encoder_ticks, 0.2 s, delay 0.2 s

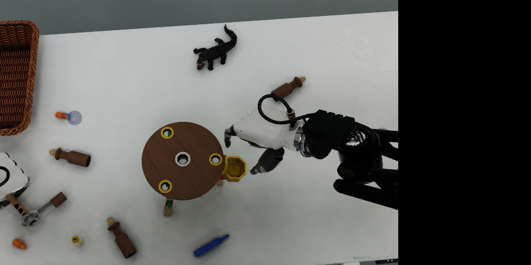R joints 69 -39 -5 97 -83 4 -11, 359 -92 146, -41 54 -74, 79 61 0, 59, tips -67 109 171, -72 187 182, -68 118 134, -87 121 123, -107 124 112. L joints -55 48 21 -62 113 23 -18, 354 371 23, -20 3 -98, 67 -72 -16, 12, tips 29 118 189, 31 168 199, 38 127 148, 59 132 142, 80 136 135. Camera 102 10 931, 37 -3 -93, -9 -100 0
2833,1606,1985,3147,1101,2099,1921,59,-67,109,171,-72,187,182,-68,118,134,-87,121,123,-107,124,112,1427,2597,2283,1347,3337,2311,1839,12,29,118,189,31,168,199,38,127,148,59,132,142,80,136,135

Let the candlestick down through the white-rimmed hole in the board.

2863,1611,2009,3142,1097,2096,1938,57,-67,110,171,-72,186,182,-68,118,134,-87,121,123,-107,124,112,1329,2637,2233,1236,3182,2125,1767,0,29,117,189,31,169,199,38,127,148,59,132,142,80,135,135
